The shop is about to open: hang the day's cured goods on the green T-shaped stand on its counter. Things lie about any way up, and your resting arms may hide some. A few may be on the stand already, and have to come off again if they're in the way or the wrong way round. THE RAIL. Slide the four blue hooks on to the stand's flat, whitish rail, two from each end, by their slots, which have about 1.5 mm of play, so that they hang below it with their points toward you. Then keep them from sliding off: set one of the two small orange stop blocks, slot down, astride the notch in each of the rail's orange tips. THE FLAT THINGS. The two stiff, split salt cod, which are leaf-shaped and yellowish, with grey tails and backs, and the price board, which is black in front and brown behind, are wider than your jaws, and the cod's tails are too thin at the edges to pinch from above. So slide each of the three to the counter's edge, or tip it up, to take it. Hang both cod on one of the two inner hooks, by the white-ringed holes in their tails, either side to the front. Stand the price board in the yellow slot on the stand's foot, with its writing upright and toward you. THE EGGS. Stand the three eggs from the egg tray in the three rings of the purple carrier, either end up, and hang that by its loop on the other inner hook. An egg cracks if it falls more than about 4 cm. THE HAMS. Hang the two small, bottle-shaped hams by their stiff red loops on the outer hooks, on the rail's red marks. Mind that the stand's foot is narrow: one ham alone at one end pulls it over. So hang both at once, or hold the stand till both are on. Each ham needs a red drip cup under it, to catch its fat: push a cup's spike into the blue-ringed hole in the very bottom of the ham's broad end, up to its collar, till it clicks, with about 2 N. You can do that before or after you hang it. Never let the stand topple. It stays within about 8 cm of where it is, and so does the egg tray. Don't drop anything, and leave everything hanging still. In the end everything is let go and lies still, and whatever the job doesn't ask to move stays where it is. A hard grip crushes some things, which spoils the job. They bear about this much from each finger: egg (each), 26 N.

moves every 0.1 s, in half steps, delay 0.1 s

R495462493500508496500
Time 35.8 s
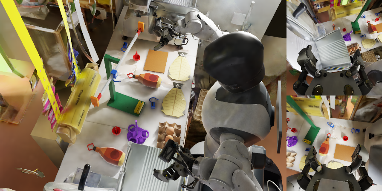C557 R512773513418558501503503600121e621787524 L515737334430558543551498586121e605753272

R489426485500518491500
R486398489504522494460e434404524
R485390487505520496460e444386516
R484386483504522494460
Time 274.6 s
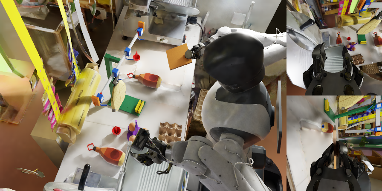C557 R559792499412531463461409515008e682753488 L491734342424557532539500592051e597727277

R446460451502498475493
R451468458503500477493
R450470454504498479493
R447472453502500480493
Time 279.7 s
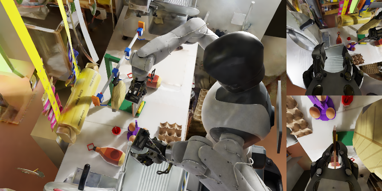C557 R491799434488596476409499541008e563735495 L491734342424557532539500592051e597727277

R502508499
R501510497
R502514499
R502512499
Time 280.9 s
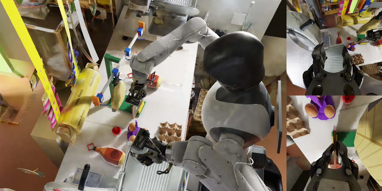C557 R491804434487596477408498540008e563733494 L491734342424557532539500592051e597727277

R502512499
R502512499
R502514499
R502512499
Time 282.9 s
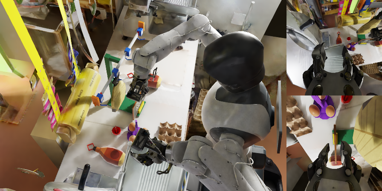C557 R493796436485595474410497543035e567731497 L491734342424557532539500592051e597727277

R518486470473516523500
R523502468472516521500
R523504468473516518500
R522510466473516518500
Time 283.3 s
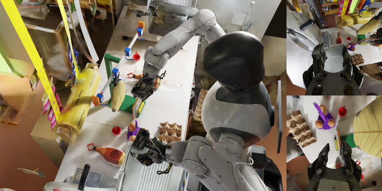C557 R496793429464584459418493557035e576733508 L491734342424557532539500592051e597727277

R521514467472516521500
R520520465474514520500
R520526465473516518500
R518534462473516518500
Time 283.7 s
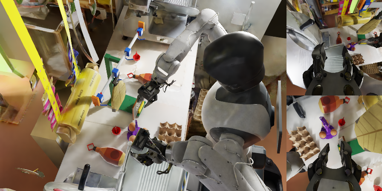C557 R498795422447569450426492567035e580739514 L491734342424557532539500592051e597727277

R518538457475516517500
R517540458476514515500
R516536461480512513500
R512534468484510509500
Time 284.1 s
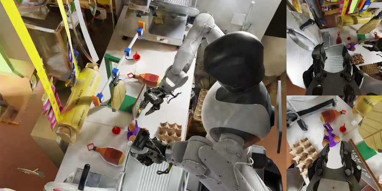C557 R499800415431550447436495577035e579748516 L491734342424557532539500592051e597727277

R511528471488506507500
R507524477490504507500
R506520480493502505500
R504516485494502502500e484514489
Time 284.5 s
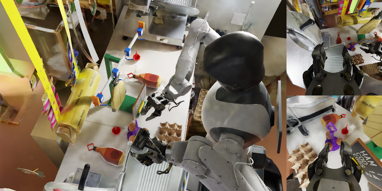C557 R500804410425540447441497581035e575755515 L491734342424557532539500592051e597727277

R504512485494502502500
R502512488495504504500
R502512488495504504500
R503514488494502502500
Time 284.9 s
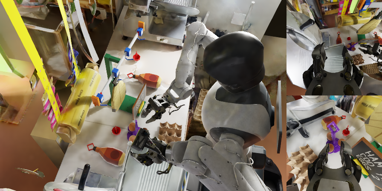C557 R500806407422535447443499582035e573759513 L491734342424557532539500592051e597727277

R503510492
R501506497
hold
hold
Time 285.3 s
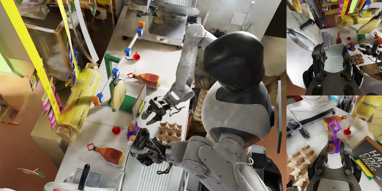C557 R500807406422534447443500582035e571761512 L491734342424557532539500592051e597727277

hold
R480510489
R464516477501502502500
R459518470
R460518467500502500500
R466514473
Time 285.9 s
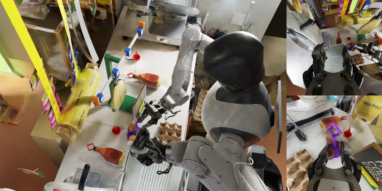C557 R493810403421533448445499583035e566763507 L491734342424557532539500592051e597727277

R475508478
R488502488498500501464
R496500495500500500464
R499500498499500498478
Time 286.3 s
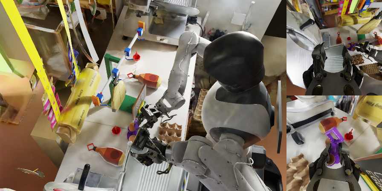C557 R489812399421533448445499584020e563765503 L491734342424557532539500592051e597727277

R500500500500500500482
R500500500500500500482
R500500500500500500482
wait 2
R500480500
R500460500
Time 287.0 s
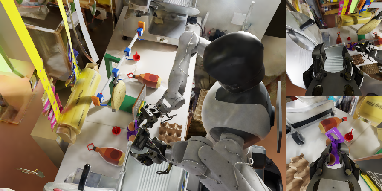C557 R489812399421534449445499584018e563764503 L491734342424557532539500592051e597727277

R499442498
R497436497
R497458499
R497478499
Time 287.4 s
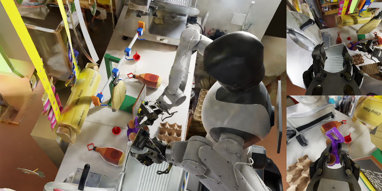C557 R489803399421534449445499584018e563760504 L491734342424557532539500592051e597727277

R500494500
R499494498
R499494498
R499494498
R499494498
R501494497
R501496497
hold
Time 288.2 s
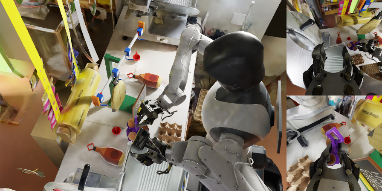C557 R489802399421534449445499584018e564759504 L491734342424557532539500592051e597727277

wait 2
R514462503497500499490
R528426505497502497490
R532404512496504500490
R531408517496504500490
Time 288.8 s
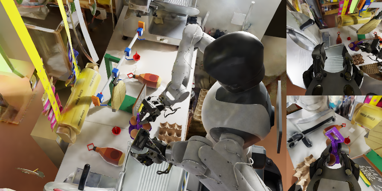C557 R493793400421534449446502584018e566755507 L491734342424557532539500592051e597727277

R530412528496506502490
R529412536496508502490
R525418548498512501490
R524420555498516501490
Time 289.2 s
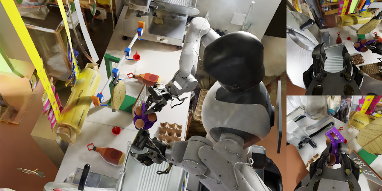C557 R499776406419534452451504587018e573748512 L491734342424557532539500592051e597727277

R518428566500518500490
R516436572500520500490e561458526
R507448576501524502490e557462521
R503460573503522501490
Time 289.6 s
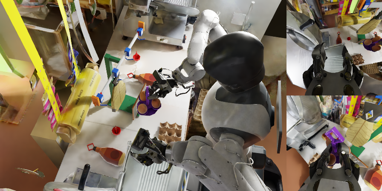C557 R503761421412534466465504594018e584741517 L491734342424557532539500592051e597727277

R504476559502518499490
R499480562500522500490
R495486568502526499490
R492490562502524499490
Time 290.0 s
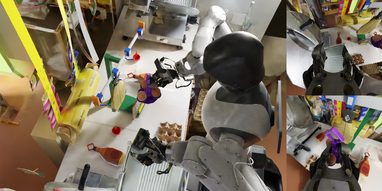C557 R503758433409535480480504598018e592735518 L491734342424557532539500592051e597727277

R488490567504526500490
R484498573504530500490
R484498559504526500490
R478504555504524500490e517442464
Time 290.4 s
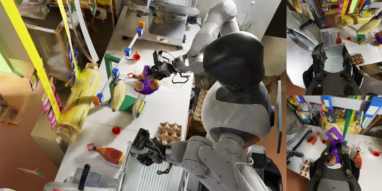C557 R501757445407536496497503600018e599723515 L491734342424557532539500592051e597727277

R473510558503526501490
R475512557504526500490
R477514543503518501490e492472473
R479512533503514501490
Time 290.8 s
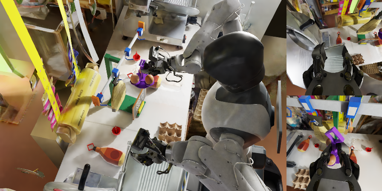C557 R496759455407535512513502599018e600715509 L491734342424557532539500592051e597727277

R484512529502512499490
R485512522500508500490
R488512518500508500490e501474473
R490512517499506498490e507464466
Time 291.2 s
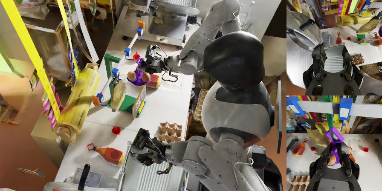C557 R493761459408535518521502598018e598712506 L491734342424557532539500592051e597727277

R492502517503506501490
R492504517501506502490
R493508514500506500490e501476473
R492510517e506468463
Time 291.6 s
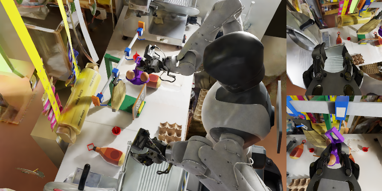C557 R492762461408534521523502597018e599709502 L491734342424557532539500592051e597727277

R493498514
R498500510
R500502504e502492488
R500502504e500492491
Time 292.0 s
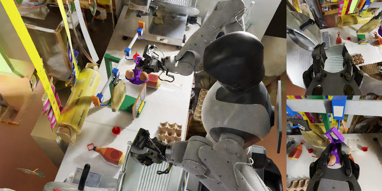C557 R491762462408534522524502597018e600705498 L491734342424557532539500592051e597727277

R498500505
R498502505
R500502504
hold
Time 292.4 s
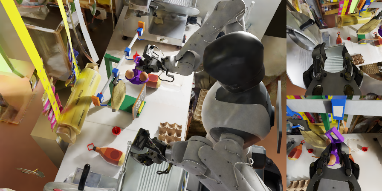C557 R491762463409534523525501597018e600704497 L491734342424557532539500592051e597727277

hold
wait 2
R494502502
R488506503500502500490
R485508505e492480466
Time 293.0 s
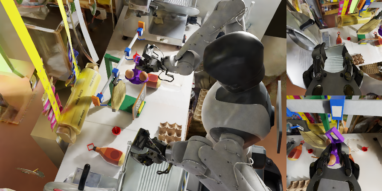C557 R490762463409534523525502597018e600704497 L491734342424557532539500592051e597727277

R486510504498502501490e495476459
R483506512
R479510511
R474516511
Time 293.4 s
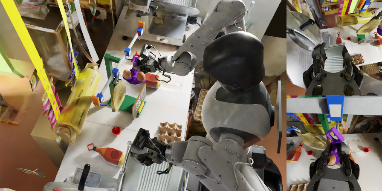C557 R486764465409533524526503596018e597701491 L491734342424557532539500592051e597727277

R474520511e477496477
R479522511e481494476
R483518512
R485514506
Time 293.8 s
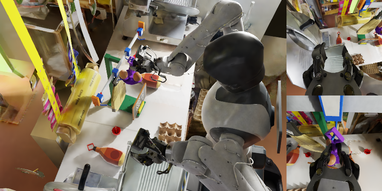C557 R482768467409533524526503596018e594701489 L491734342424557532539500592051e597727277

R491510504
R493508503
R491508504
R491508504
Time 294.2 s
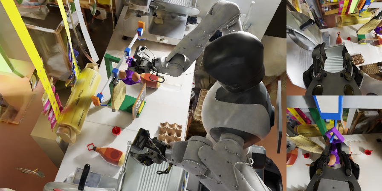C557 R480770468409533524526503596018e592702489 L491734342424557532539500592051e597727277

R491508504
R491510504
R493508503
R496504502
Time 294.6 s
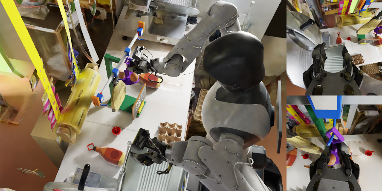C557 R479771468409533524526503596018e590703489 L491734342424557532539500592051e597727277

hold
hold
hold
R498502501502500499522 L500488500500500500540
R500502500502500499522 L500476500500500500540
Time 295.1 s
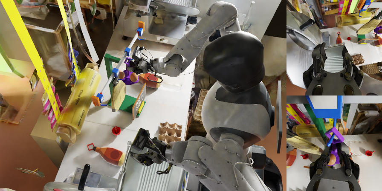C557 R478771469409533524526502597020e590703489 L491734342424557532539500592057e597726277

R500502500500502500518 L499468498500500500540
L499470498498500501521
R501504497 L499470498498500501509
L500470500
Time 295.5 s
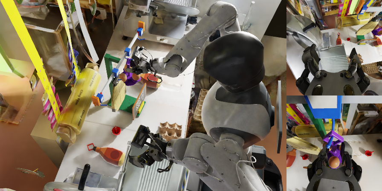C557 R478771469409533525527502596039e589703489 L491728342424557532539500592102e596724278

L500470500
L500482500
R507498497 L499480498
R514496496 L499474498
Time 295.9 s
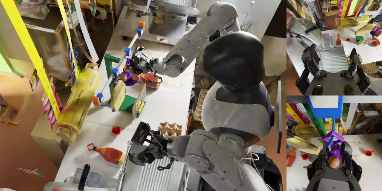C557 R478771469409533525527502596039e589703489 L491724342424557532539501592103e596722279

R515492495 L499470498
R514492496 L500470500
R514492496 L498470501
R514492498 L498470501
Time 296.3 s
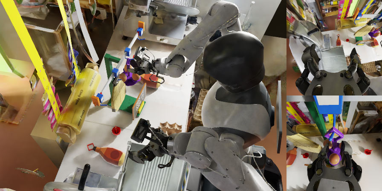C557 R481771468409533525527502596039e591702489 L491718342424557532539501592103e595719280

R516492497 L499470498
R510494498e514490492 L499480498
R510494498e513490490 L500482500
R513494501 L500476500
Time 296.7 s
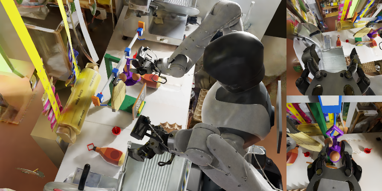C557 R484769467409533524527503596039e594701488 L491713342424557532539501592103e595716282

R515494500 L500468500
R515492500 L500470500
R514492498 L500470500
R514492496 L499472498
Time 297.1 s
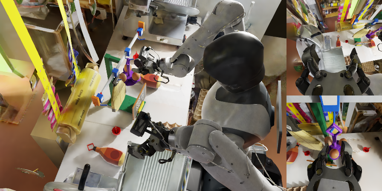C557 R487769467409533525527502596039e596700488 L491707342424557532539501592103e595713284

R514492496 L497474499
R510494498 L498480501
R510494498 L500482500
R510494498e513490490 L500482500
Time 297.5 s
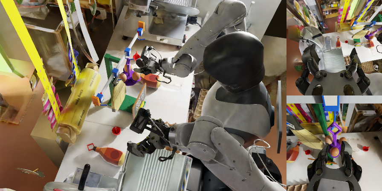C557 R489768466409533525527502596039e598699488 L491702342424557532539501592103e594710287

R510494498e515490489 L500482500
R509496500 L500482500e507484517
R507498501 L500484500e510484518
R507496501 L497486497
